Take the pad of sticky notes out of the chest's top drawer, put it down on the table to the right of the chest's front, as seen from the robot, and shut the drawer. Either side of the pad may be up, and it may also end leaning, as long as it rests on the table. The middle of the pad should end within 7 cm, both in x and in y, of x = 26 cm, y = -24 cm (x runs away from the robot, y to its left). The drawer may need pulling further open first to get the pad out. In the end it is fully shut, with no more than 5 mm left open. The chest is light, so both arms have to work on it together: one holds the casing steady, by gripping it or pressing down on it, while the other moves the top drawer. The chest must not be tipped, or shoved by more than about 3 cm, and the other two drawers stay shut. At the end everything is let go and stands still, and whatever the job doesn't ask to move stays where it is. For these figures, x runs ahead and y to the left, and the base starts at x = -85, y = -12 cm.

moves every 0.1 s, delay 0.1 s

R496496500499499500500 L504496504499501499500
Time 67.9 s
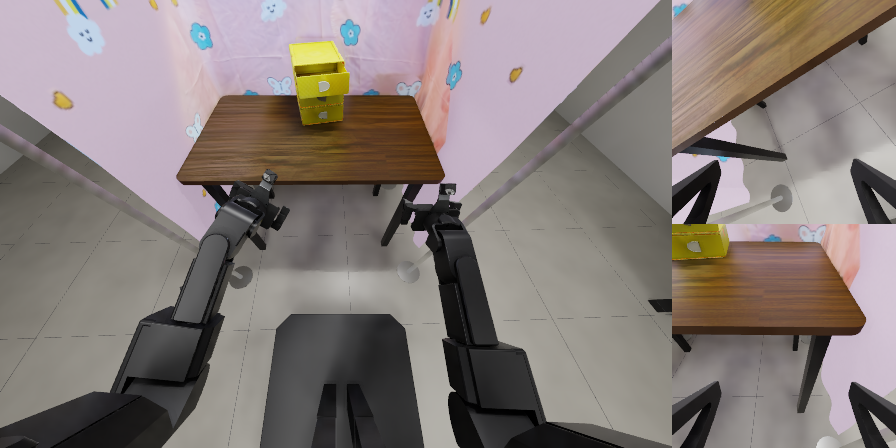C559 R560613334499536593600499501099e571609214 L447611334500562579585541467099e416603228

R492494500497498499500 L504493508499502499500
R487485502496496498490 L507485517500503498490
R482478505496494498490 L511481521500503497490
R475465508496492498482 L518475529498505496482
R469460507494491497488 L527471534496508494488
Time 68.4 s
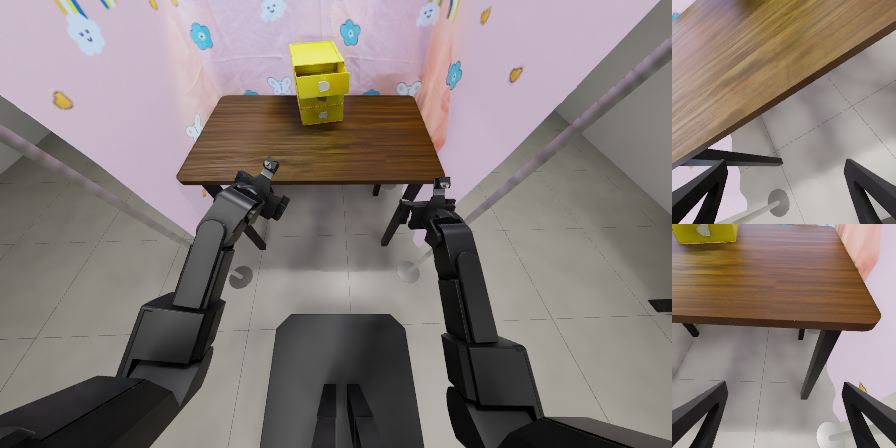C559 R553609333493549587600498508084e570609220 L453605339509565575584535460084e417601239

R464453508494489497480 L529464541498508493480
R464452509493488497487 L528464542498508493487
R463452509493489497479 L529468540496508494479
R461452508493489498488 L528469540495508494487
R458453507493488499480 L529467540496508493480
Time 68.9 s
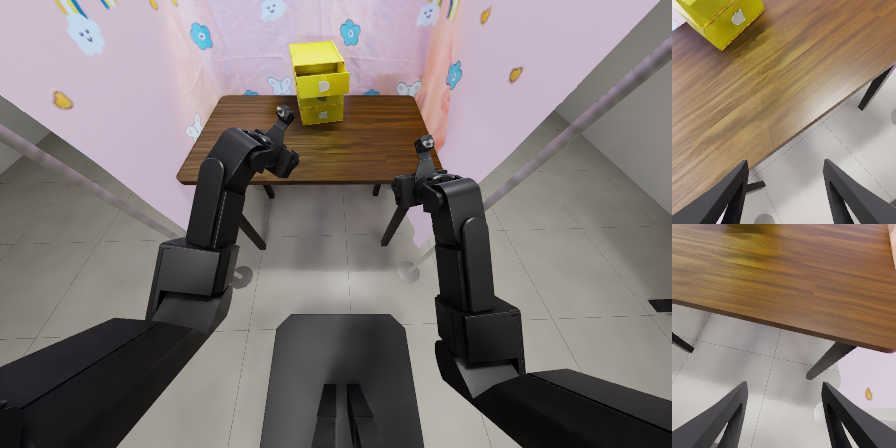C559 R539593335484564575597495525053e572606240 L466588356527567570581524446053e422595262

R460454507493488498487 L528469540495508494488
R460456507492488498479 L529470540494508494480e510464550
R469460506493486490488 L529469541495508494487e509459549
R478464506491488488480e569363604 L526471540495508495480
R471463504490488489488e525377582 L527473538494507494488
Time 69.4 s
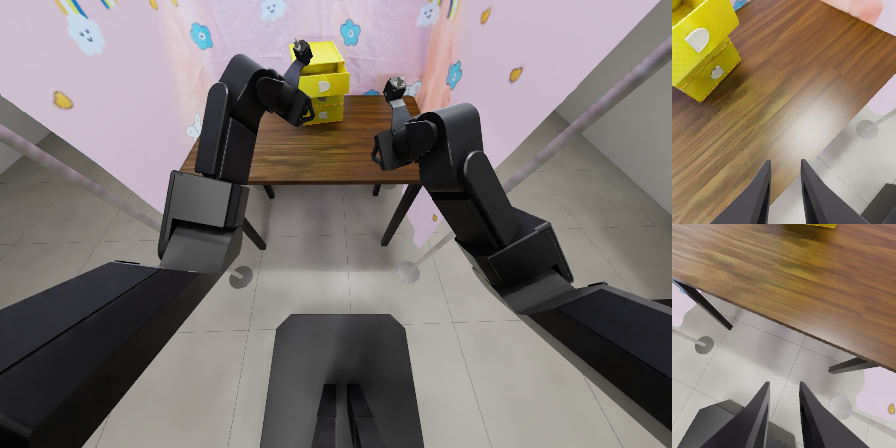C559 R518573336468575558589503545020e589582277 L481570374545567559573511432020e428580286

R480468508495492490490 L523480531494505495490
R487479508496496495500 L516486524495504496500
R488494503494497498492e493471515 L509493518496503497492e501474516
R488491503496497497500e493470514 L508496515497502498500e499477513
R494488507 L502499509
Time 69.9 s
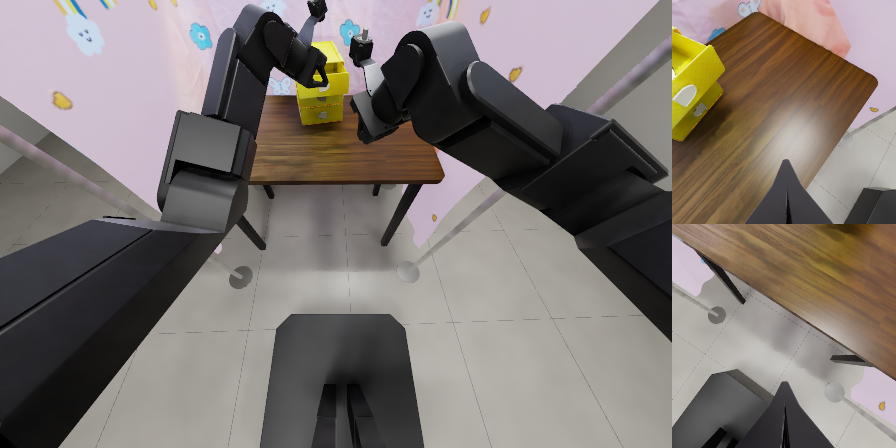C559 R508562337468584545582500557000e593548299 L492560386557565550566501425000e433565299

R497496504 L498502504
R499504501 L497503501
R499503501 L498504501
R499503501 L498504501
R499503501 L498504501
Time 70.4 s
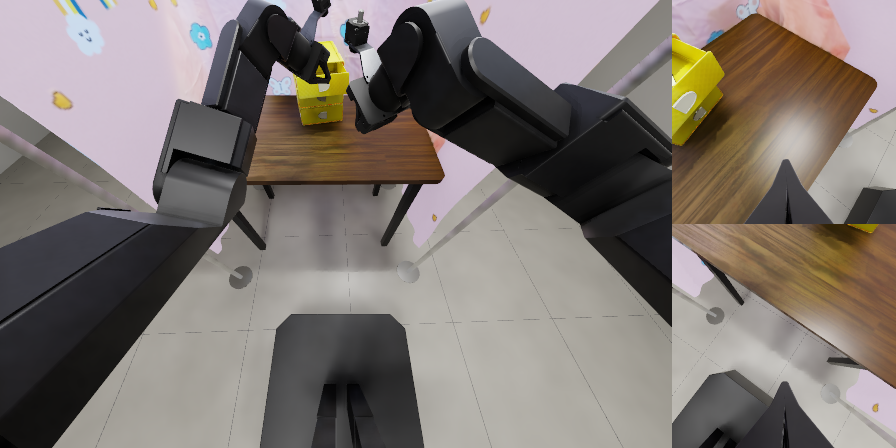C559 R507559338469584545582499558000e592543301 L493559387557565550565500424000e433562301

R499502500 L498504501
L498503501
L498502501
L498501501
hold
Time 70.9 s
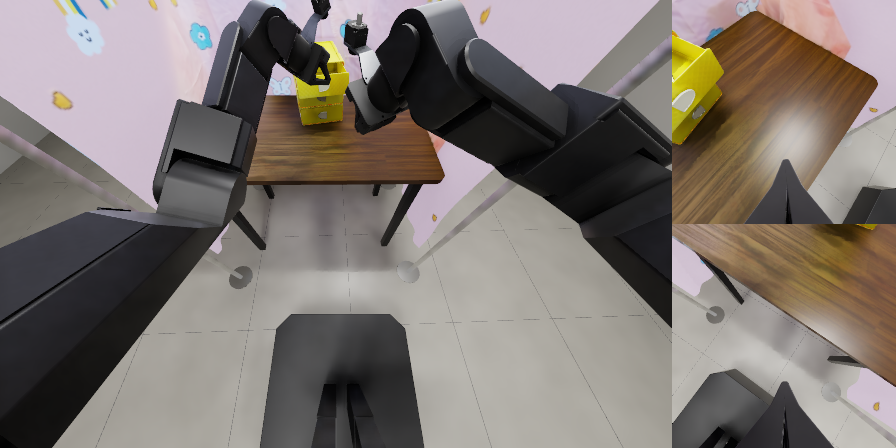C559 R507560338469584544582499557000e592543301 L493560387557566549565500424000e433562301

hold
B505500500
B510501500
B515501501
B519502501
B520502502
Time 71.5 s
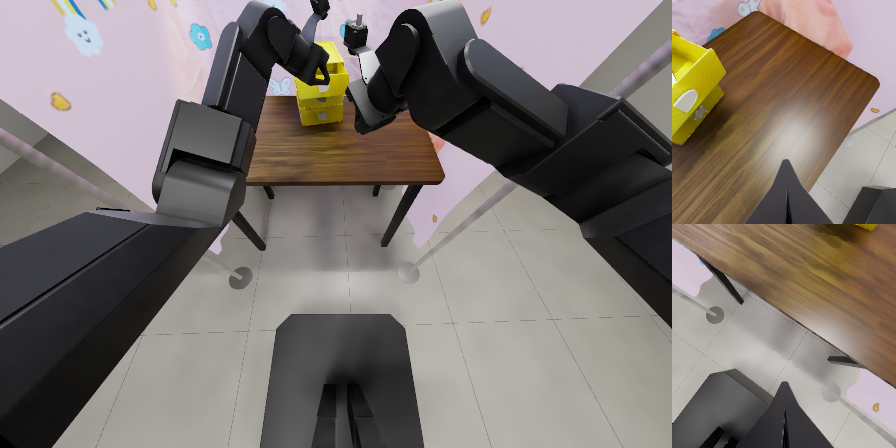C559 R507560338470584544582499557000e592543302 L492560388557566549566500425000e433562301

B520502502
B520503502
B520503502
B520503502
B520503502
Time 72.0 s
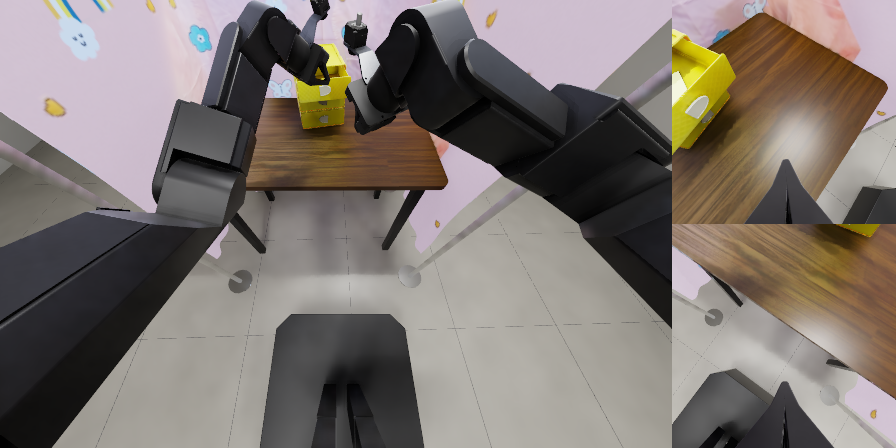C560 R513559338470584544582499557000e598542301 L498559388557566549566500425000e439561301

B520503502
B520503502
B520502502
B521502502
B521502502
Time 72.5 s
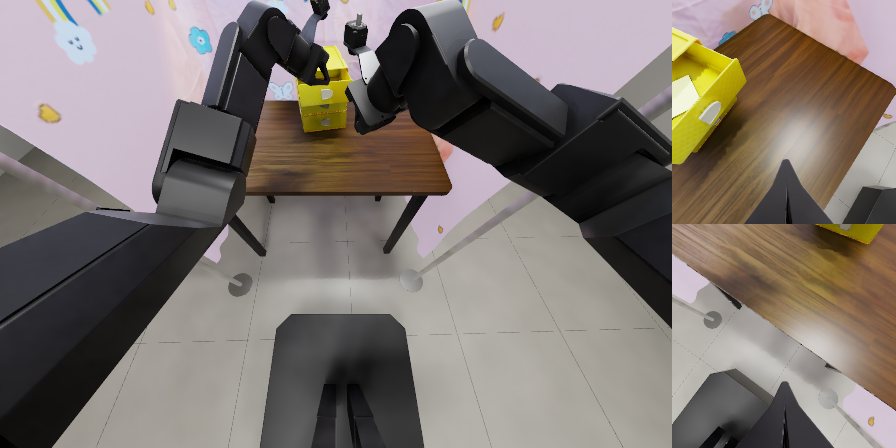C560 R506556342469584544582499558000e591539306 L491556392557566550566500425000e433558305

B521503502
B520503502
B520503502
B520503502
B520503502
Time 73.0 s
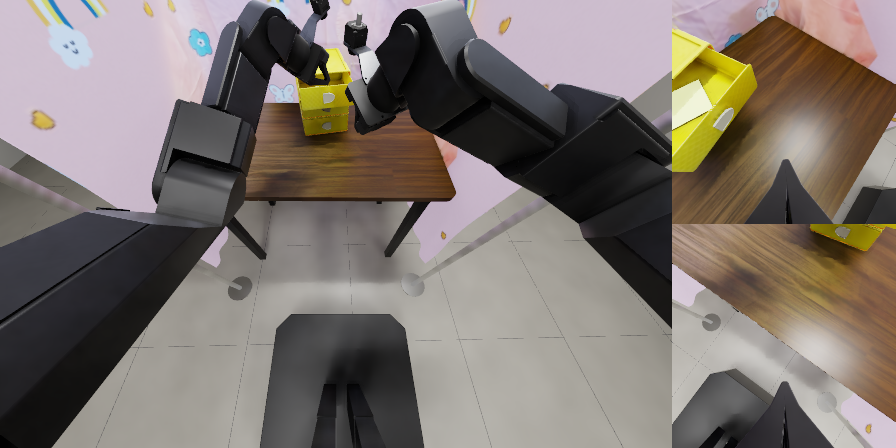C560 R513559339470584544582499557000e598542302 L499559389557566549565500424000e439561302

B520503502
B520503502
B520503502
B520502502
B520502501
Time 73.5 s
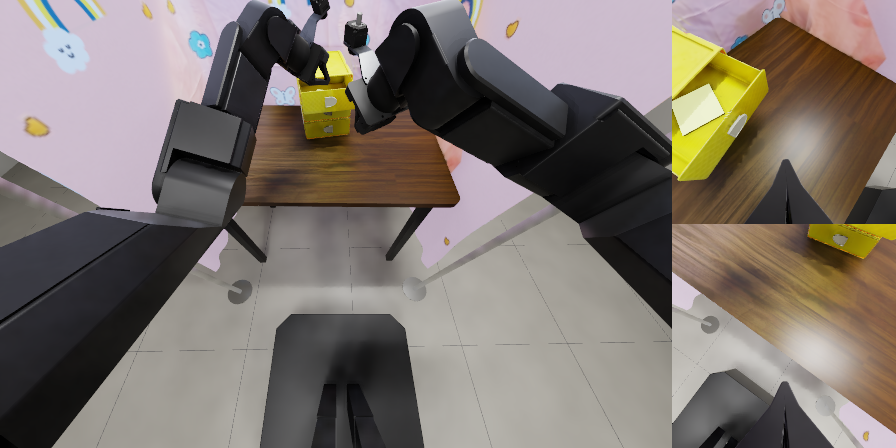C560 R510560339470584545582499557000e594543301 L496560389557566549565500424000e436562302

B520502502
B520503502
B521503502
B521503502
B521503502
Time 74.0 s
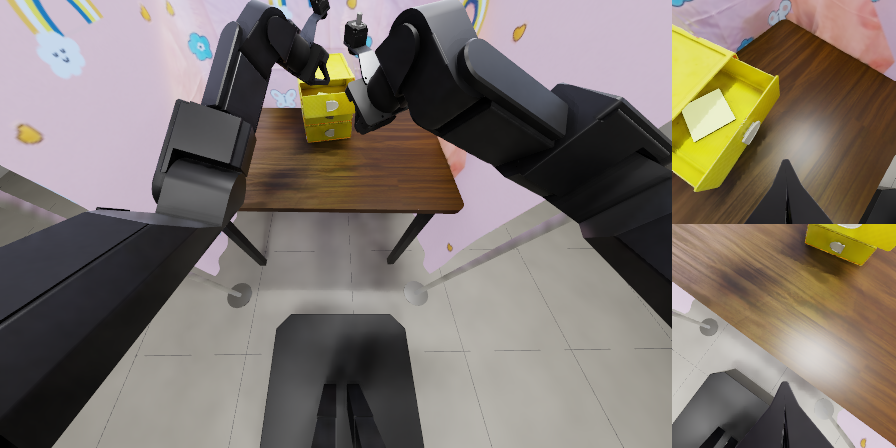C560 R513555339470584545583499556000e597539302 L499555389557566549565500424000e439557303

B520503502
B520503502
B520503502
B520502502
B520502502
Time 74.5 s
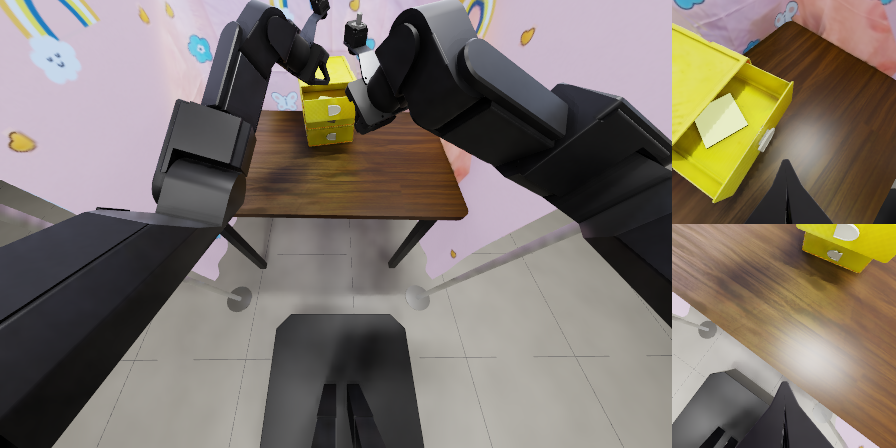C559 R510556340470584545582499557000e595540303 L496556390557566549565500424000e436558303

B520502502
B520503502
B520503502
B520503502
B521503502
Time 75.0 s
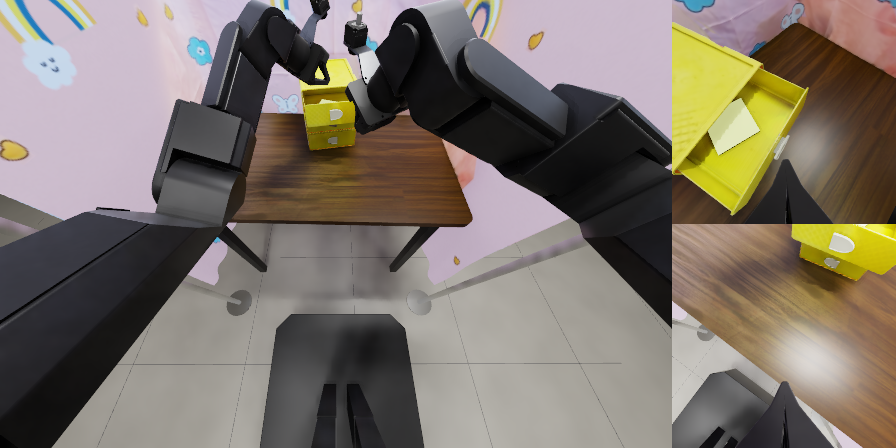C560 R511557341469584544582499558000e596541304 L496557390557566550566500425000e437559303

B521503501
B521503501
B520503502
B520503502
B520502502
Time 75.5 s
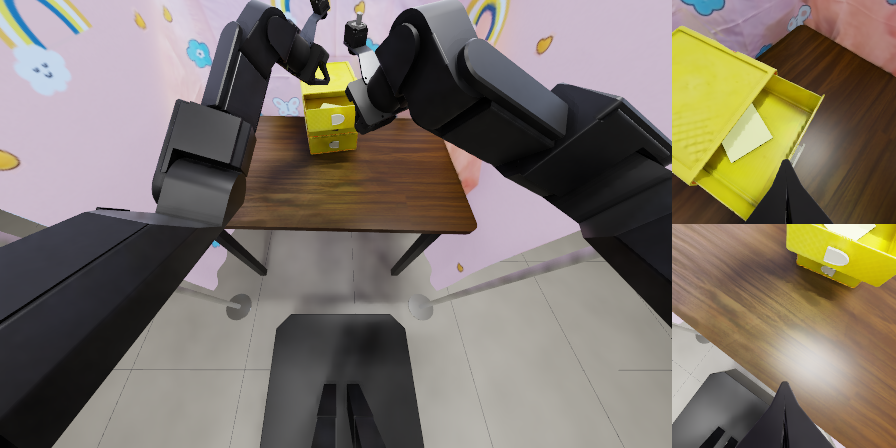C560 R512556340470584545582499557000e597540303 L498556390557566549565500424000e438558304

B520502502
B520502502
B520503502
B520503502
B520503502
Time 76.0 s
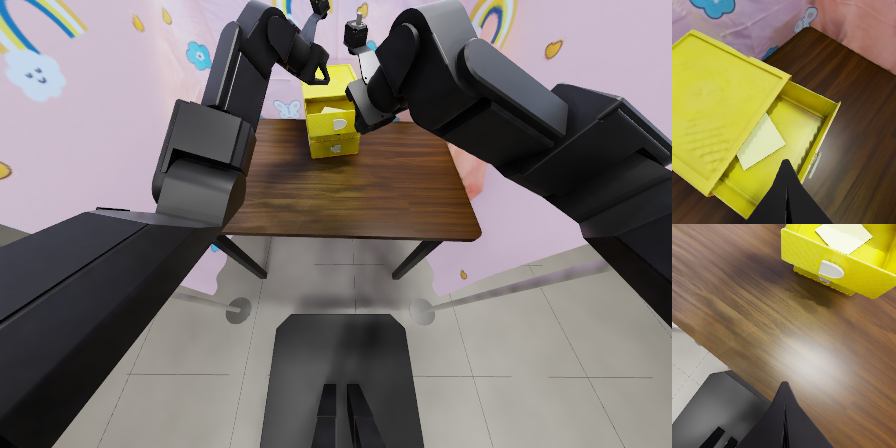C560 R511560339469584544581499558000e596543304 L495560389556566550567500425000e437562301

B520503502
B521503502
B521503502
B521503502
B520502502
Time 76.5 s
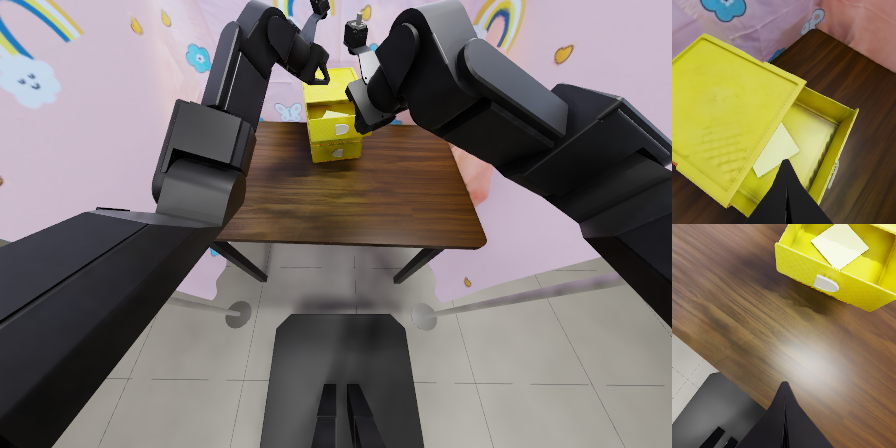C560 R511558339469584544582499558000e596542303 L496558389556566550566500425000e437560302

B520502502
B520502502
B520503502
B520503502
B520503502
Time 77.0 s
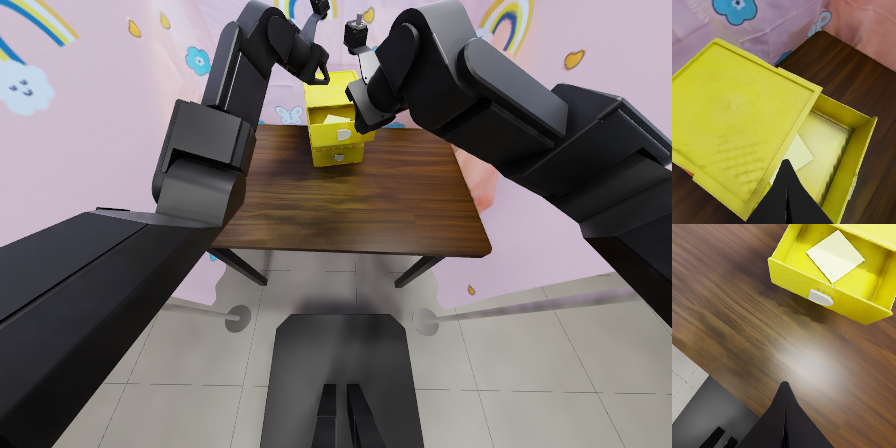C560 R507556339469584544582499558000e592540303 L492557389557566550566500425000e433558302

B520503502
B520503502
B520503502
B521503502
B521502502
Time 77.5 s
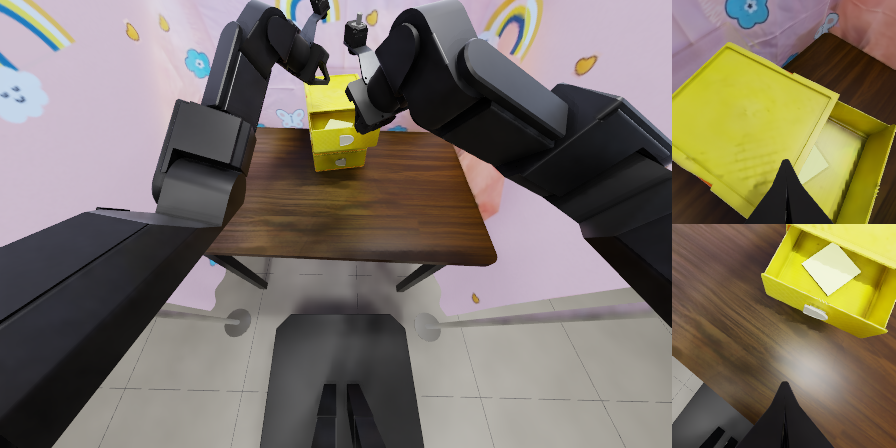C560 R507561344470584545582499557000e592545307 L493561393557566549565500424000e433563307

B521502502
B520502502
B520503502
B520503502
B520503502
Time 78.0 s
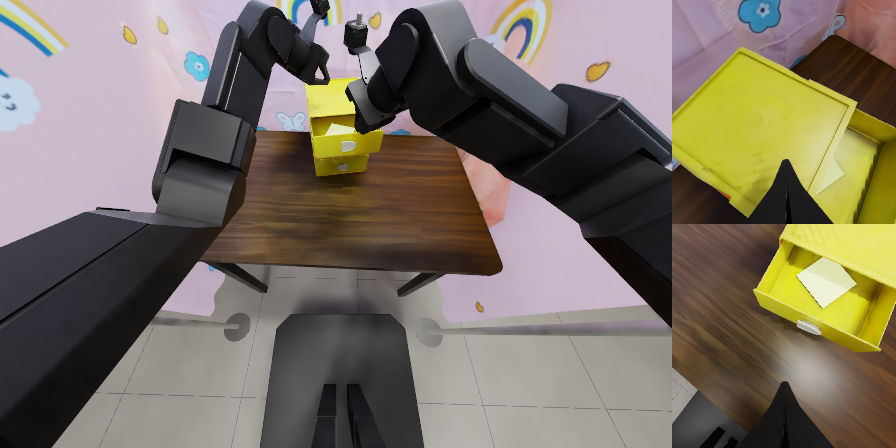C559 R513561338470584545582499557000e598544300 L499561387557566549565500424000e439563301

B520503502
B520503502
B520503502
B520503501
B521502501
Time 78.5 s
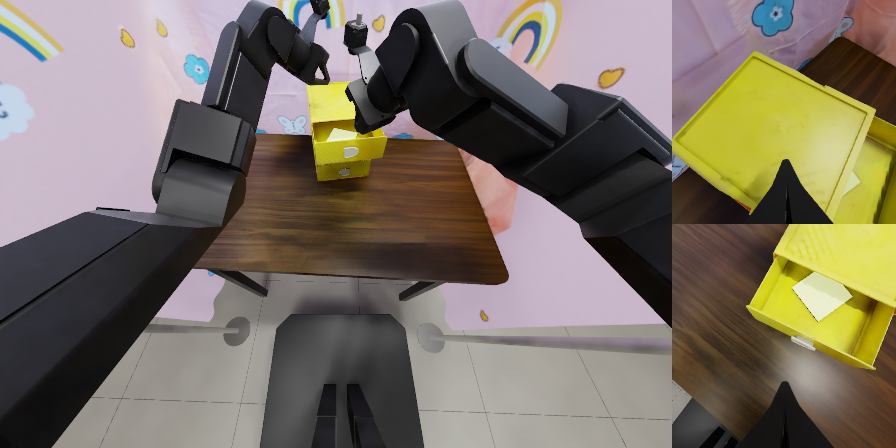C559 R510559340469584544582499558000e595543304 L495559390557566550566500425000e436561303

B521502502
B521502502
B520503502
B520503502
B520503502
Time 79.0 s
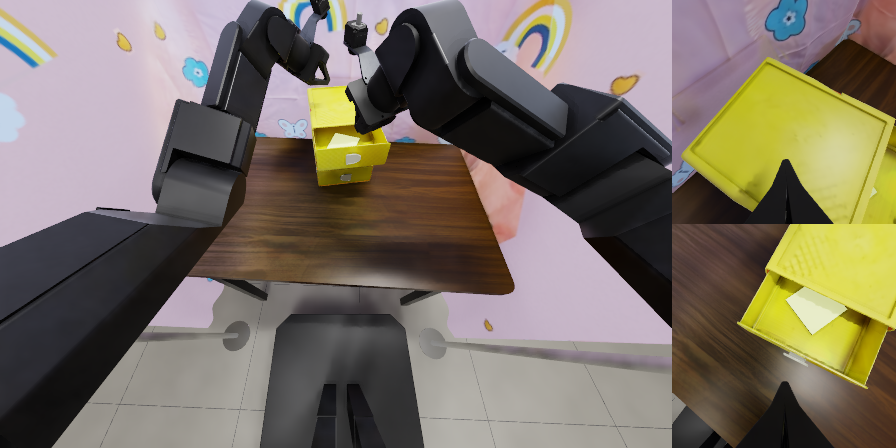C560 R513559339470584545582499557000e597542302 L498559389557566549565500424000e439561303

B520503502
B520503502
B515502501
B510502501
B506501501
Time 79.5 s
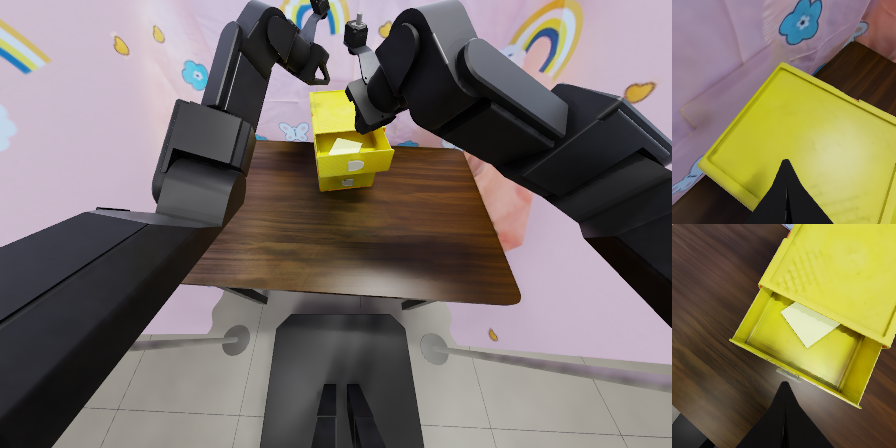C560 R513562341470584544582499557000e597546304 L498562391557566549565500424000e439564304

hold
hold
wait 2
R500508507496496497500 L500509503
R500516514492491493500 L500518506
R503520524490491491500e499479506 L499532509
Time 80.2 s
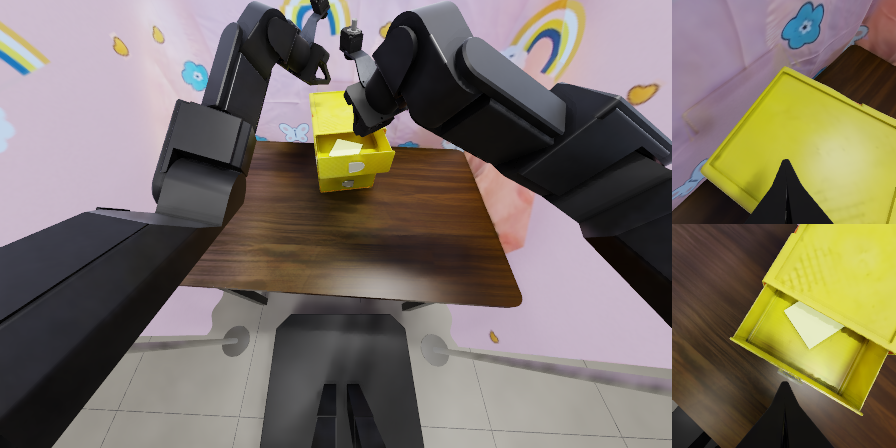C560 R510559340470587539578499563000e595540303 L496558390558565550565500424000e436559302

R503520527490491491500e495471509 L499539511
R506521530491491489500 L498539507497500501500
R505525529489491489500 L498534502496500501500
R501533521491494492500 L501527499
R500536515495497495500e486490507 L504526498
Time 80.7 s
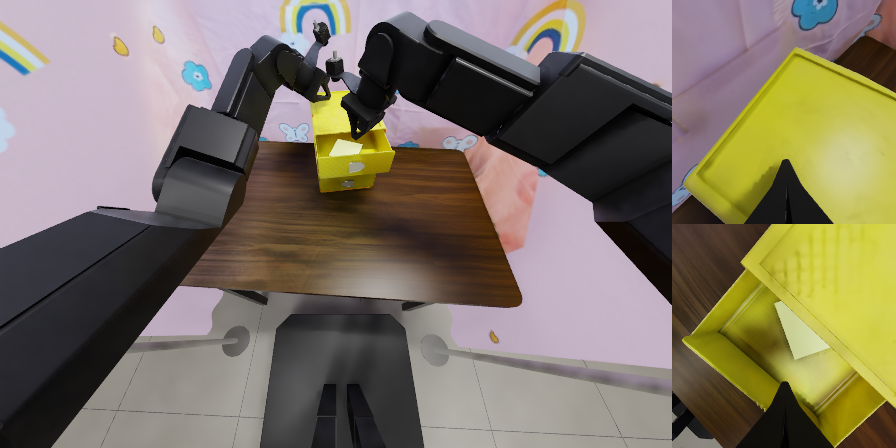C560 R510570350479596517563500578000e591531307 L495569394558565550565500424000e436559302

R501526506497499498500e494485505 L504521497
R506524499499500496500 L503518496
R503523494 L501517496
R504520478 L501516495498500502500
R507516464e516499494 L501516495497500502500
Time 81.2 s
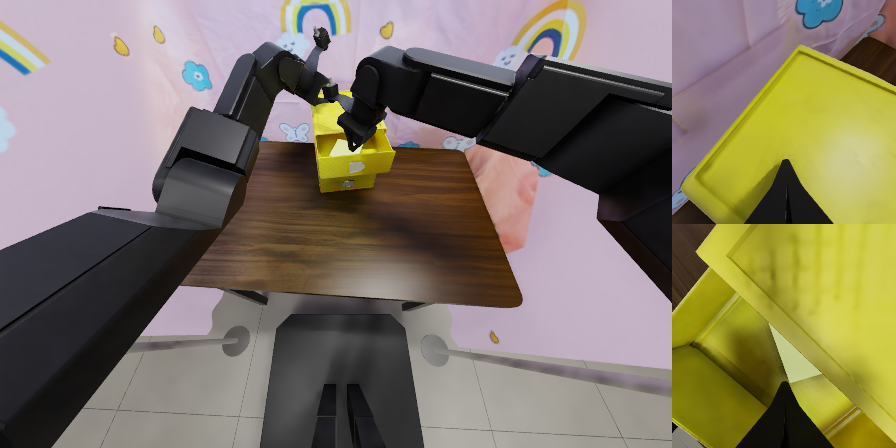C560 R510581352482597515562500578000e589528308 L496571395558563551566501425000e436559302

R507511455e519495493 L501516495497500501500
R507506455499497499500 L501516495
R505501458 L501516495
R505502457 L501516495
R504502463e509491496 L501516495
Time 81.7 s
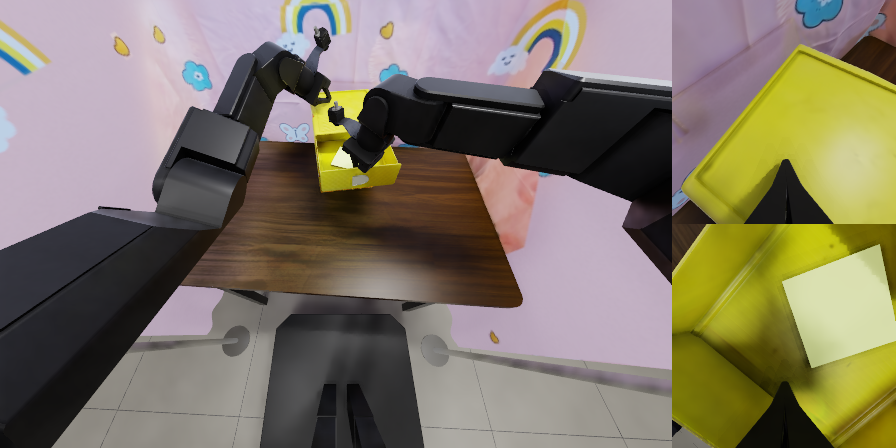C560 R513583335482597515563500577000e595528306 L496571395558563551566501425000e436559302

R504505467499497500500e506489498 L501516495
R504504489497496497520 L501516495
R502500512498495497520 L501516496
R501499523498497497540 L500516496
R499499526499498497540e488483507 L500516496497500501500
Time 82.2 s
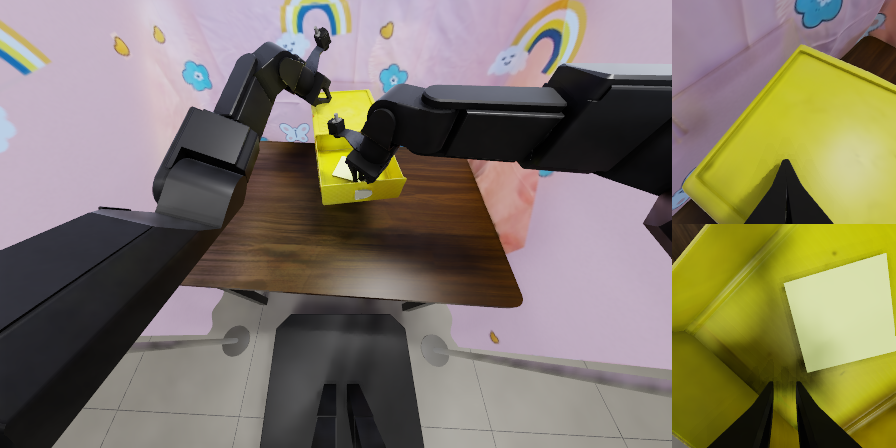C560 R514584329483598511558501581022e596524305 L496571395558563551566501424000e436559302

R497498522499498498533e487482507 L500516496
R499497518501499498514 L500516496
R499500513500500499540 L500516496
R498502509499499499539 L500516496
R496500509499499499527e490488504 L500516496497500501500
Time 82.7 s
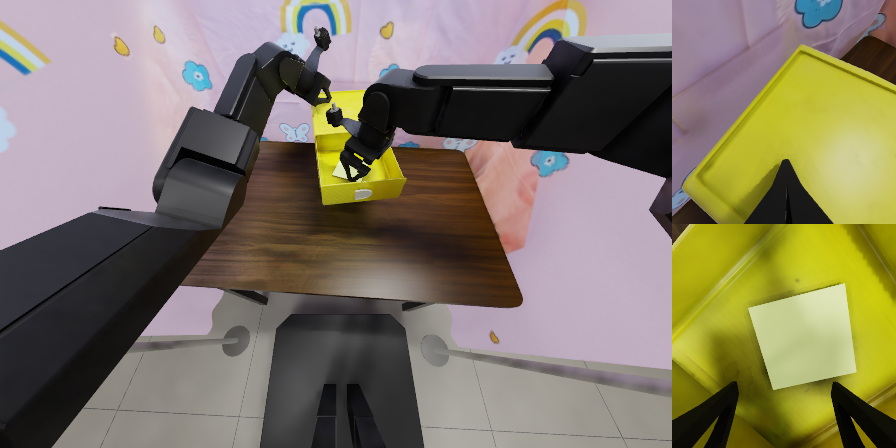C560 R514584337485598510556500583082e593519307 L496571395558563551566501424000e436559302

R497498509499499499507e490485504 L500516496
R499497511 L500516496497499501500
R498499509500499500500 L500516496497499501500
R498501506 L500516496
R497501503e494494502 L501516496
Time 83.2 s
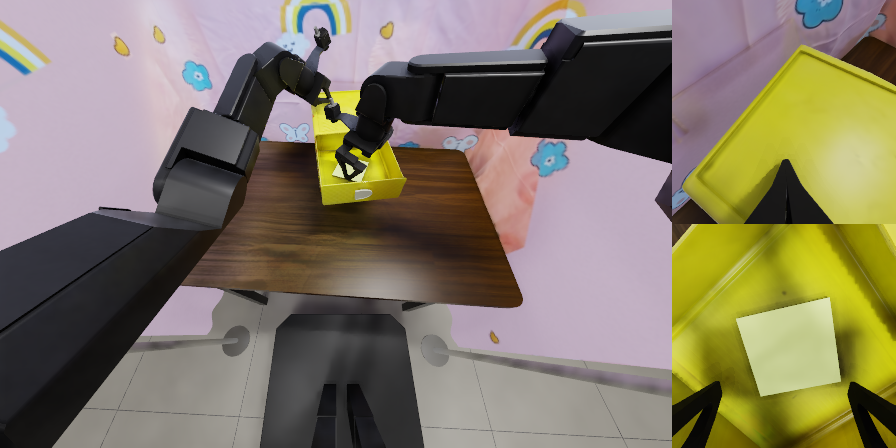C560 R513583341487599508554500584098e590515308 L496571395558563552566501425000e437559302

R497500501e495494502 L500516496
R498499501 L500516496
R498500500 L500516496
R498500500 L500516496
R498500500 L500516496
R498500500 L500516496497500501500
L500516496
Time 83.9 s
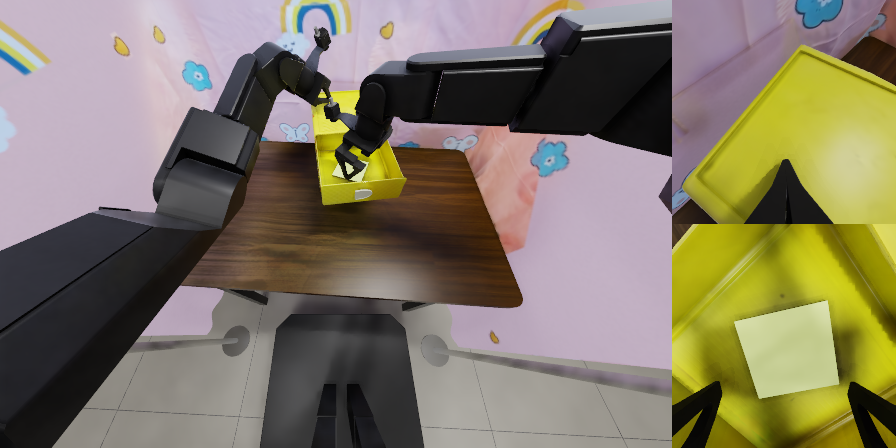C560 R513583341487599508554501584098e589514309 L496571395558563552566501425000e437559302

L501516496
L500516496497500501500
L500516496
R499506502500504500500 L500516496497500501500
R499511504500508500500 L500516496497500501500
R499513502499507499500 L500516496497500501500
R500514499499503499500 L500516496497500501500
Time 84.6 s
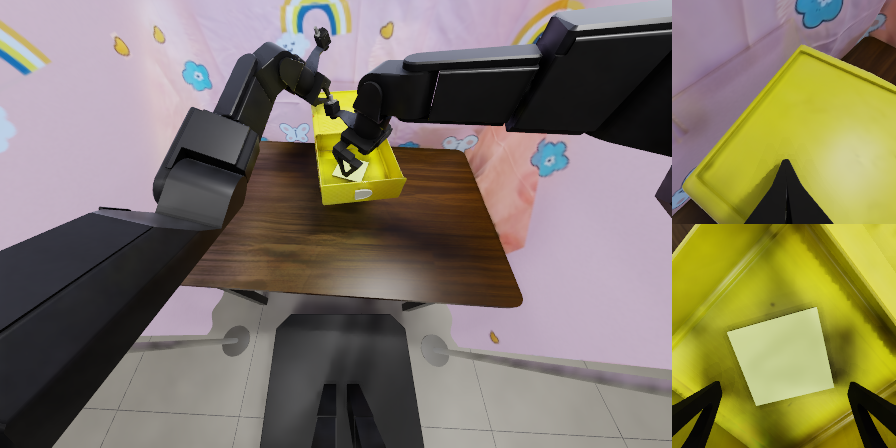C560 R512583344487599510559500580098e588514309 L496571395558563552566501425000e437559302

R501516496 L500516496497500501500
R502517495 L500516496497500501500
R502516496 L500516496497500501500
R501515497 L500516496497500501500
R501515496e498504501 L500516496497500501500
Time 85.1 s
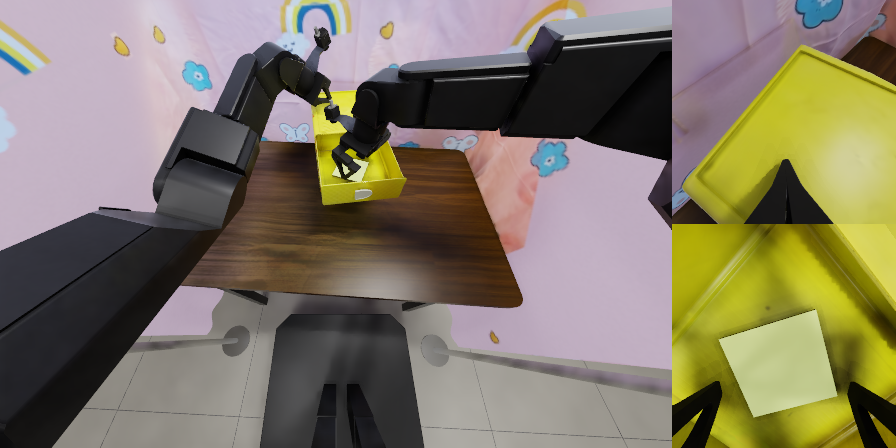C560 R512586344487599510561500579098e587515309 L496571395558563552566501425000e437559302

R501515496e498504501 L500516496497500501500
R502511496 L500516496497500501500
R500506497 L500516496497500501500
R500506496 L500516496497500501500
R500505496 L500516496497500501500
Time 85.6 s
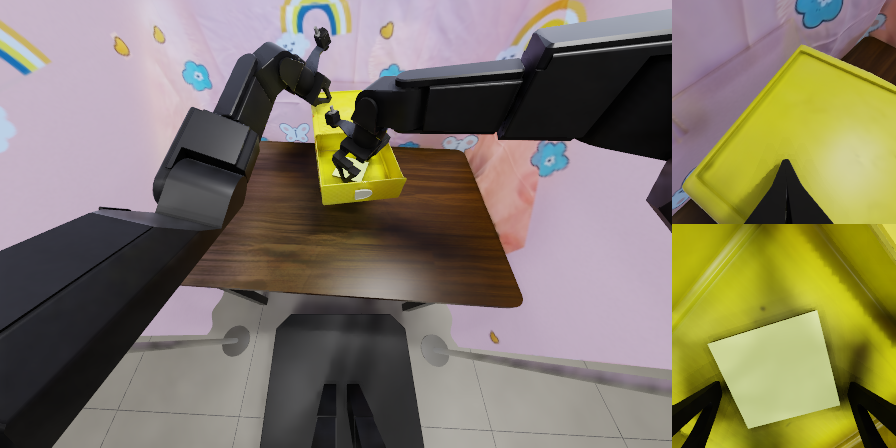C560 R513589344488599511561499579098e586515310 L496571395558563552566501425000e437559302

R500505496 L500516496497500501500
R500505496 L500516496497500501500
R500505496 L500516496497500501500
R500505496 L500516496497500501500
R500504497 L500516496497500501500
R500504498 L500516496497500501500
R500503498 L500516496497500501500
R500504498499500500460 L500516496497500501500
R500504498499500500460 L500516496497500501500
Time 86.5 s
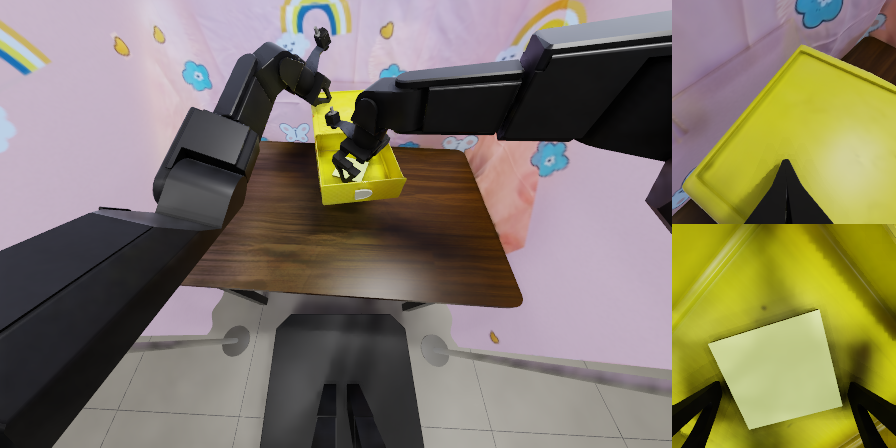C560 R512589344487599510561499579092e586516310 L496571395558563552566501425000e437559302

R501503499500500500470 L500516496497500501500
R502502500500500500474 L500516496497500501500
R502502500500500500474 L500516496497500501500
R502502500500500500474 L500516496497500501500
R503492497 L500516496497500501500
R503481493 L500516496497500501500
R503466493 L500516496497500501500
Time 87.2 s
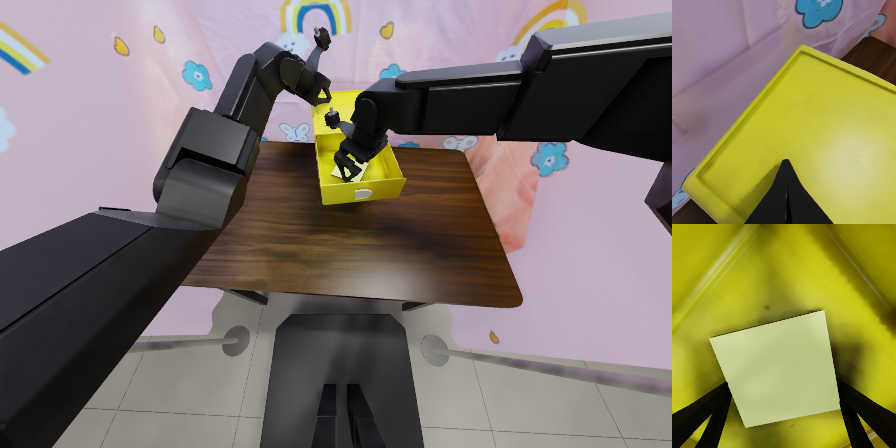C560 R512589341488599508561501579082e587514309 L496571395558563552566501425000e437559302

R504456496 L500516496497500501500
R506443508504501501490 L500516496497500501500
R508441511504501501490 L500515496497500501500
R520456516504502501490 L500515496497500501500
R531470520504503501490e522474486 L500516496497500501500
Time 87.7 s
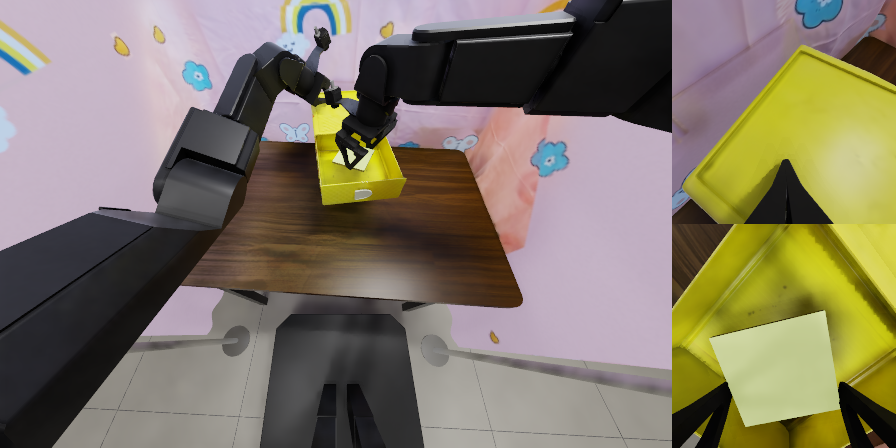C560 R514573340489599506561502580082e590507308 L496571395558563552566501425000e437559302

R536479520503505500490e521477486 L500515496
R539482524504505499490 L500515496497500501500
R538487525503505500490 L500515496497500501500
R542491525502507500490 L500515496497500501500
R543492525503507500490 L500515496497500501500
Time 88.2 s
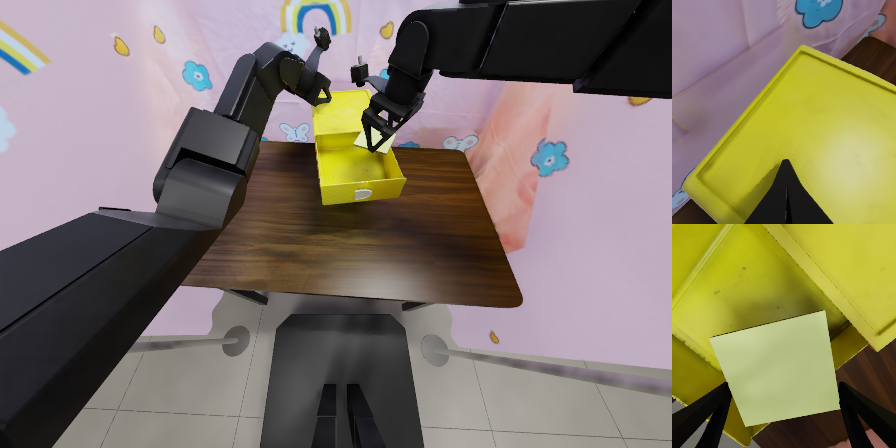C560 R529568347487599507563503577082e599502302 L496571395558563552566501425000e437559302

R543492524503506500490e517488487 L500515496497500501500
R544492524503506499490e515488488 L500515496
R544494525503507498490 L500515496
R542498526503506500490 L500515496497500501500
R540502525503506500490 L500515496497500501500
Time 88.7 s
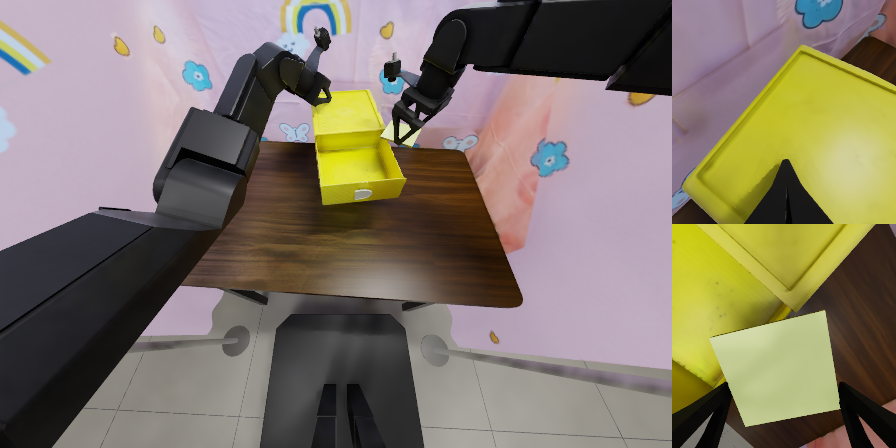C560 R543570354487599507567503574082e605501299 L496571395558563552566501425000e437559302

R537513523503507499490 L500515496497500501500
R533525518502505499490 L500515496497500501500
R528532513500504498490 L500515496497500501500
R524533511500504498490 L500515496497500501500
R517532511502504499490 L500515496497500501500
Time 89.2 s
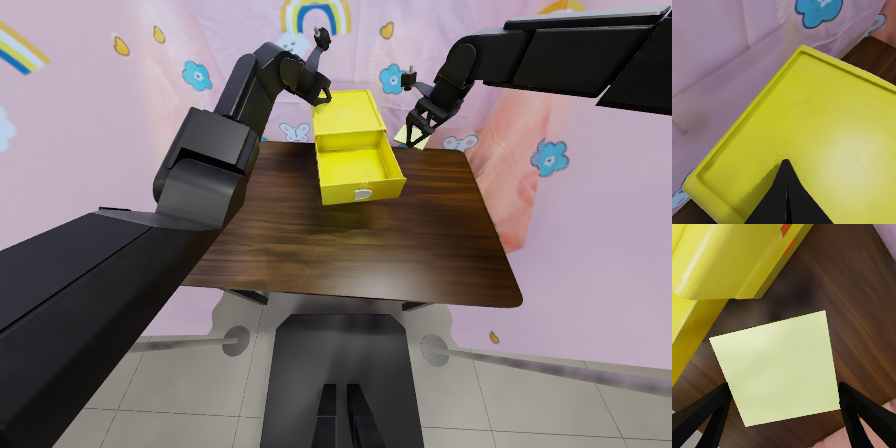C560 R554579361487599509571502571082e606506299 L496571395558563552566501425000e437559302

R512534509501503499490 L500515496497500501500
R508536507 L500515496497500501500
R505535508 L500515496
R504534508 L500515496
R506535508501501498490 L500515496
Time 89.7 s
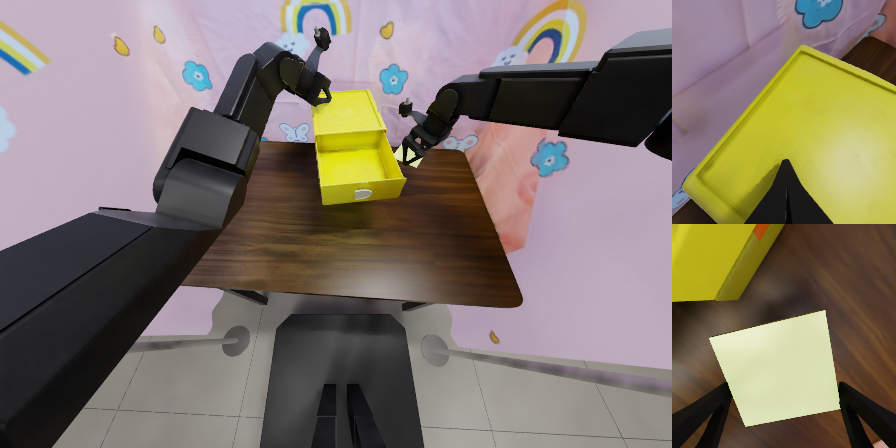C560 R557599364487599510572503569082e603517302 L496571395558563552566501425000e437559302

R506535508501502498490e491526504 L500515496497500501500
R505535508e490527504 L500515496497500501500
R503520506 L500515496497500501500
R504513509 L500515496497500501500
R503512511503501499490 L500515496497500501500
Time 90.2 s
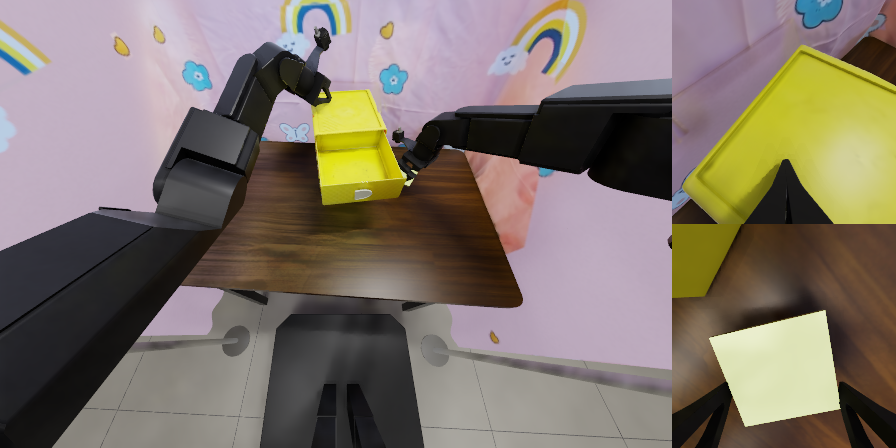C560 R558615364488599509573503568082e599527304 L496571395558563552566501425000e436559302

R503516510502501499490 L500515496
R502518504 L500515496497500501500
R504511505 L500515496
R505506507502501498490 L500515496
R504504507 L500515496497500501500
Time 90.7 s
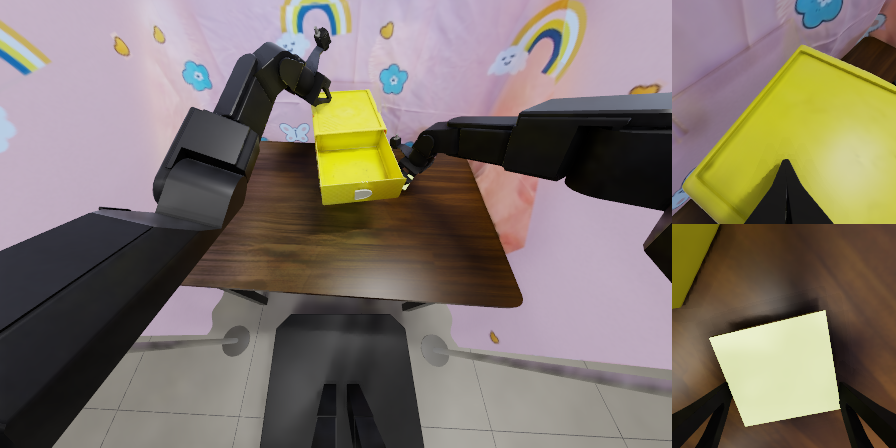C560 R558622366488599509574503567082e595531305 L496571395558563552566501425000e436559302

R502505505 L500515496497500501500
R502505505 L500515496
R503505505 L500515496497500501500
R503505504 L500515496
R502503504 L500515496
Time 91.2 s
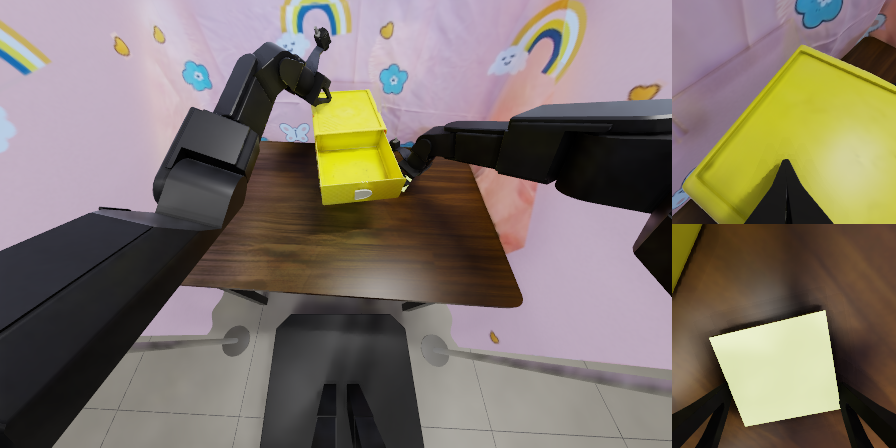C560 R558626367488599510574502567082e594533305 L496571395558563552566501425000e436559302

R502500504 L500515496497500501500
R502498505 L500515496497500501500
R503497504 L500515496497500501500
R503498504 L500515496
R502497503 L500515496
